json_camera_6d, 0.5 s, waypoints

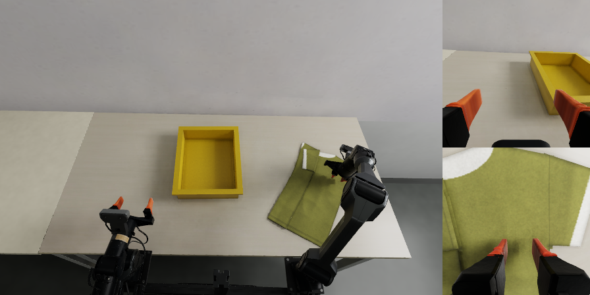R 512 127 1085, 5 45 89, 87 41 -26, 35. L -297 188 862, 7 -67 74, 100 3 -8, 100. Camera 996, 2 -56 -83
{"right": {"position": [0.512, 0.127, 1.085], "rotation": [0.485, -0.792, 0.371, 0.873, 0.413, -0.259], "gripper": 0.035}, "left": {"position": [-0.297, 0.188, 0.862], "rotation": [-0.032, -0.740, -0.672, 0.997, 0.026, -0.076], "gripper": 0.100}}

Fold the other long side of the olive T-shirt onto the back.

{"right": {"position": [0.522, 0.192, 1.043], "rotation": [0.452, -0.863, 0.226, 0.882, 0.396, -0.253], "gripper": 0.036}, "left": {"position": [-0.297, 0.188, 0.862], "rotation": [-0.032, -0.739, -0.673, 0.997, 0.026, -0.077], "gripper": 0.100}}
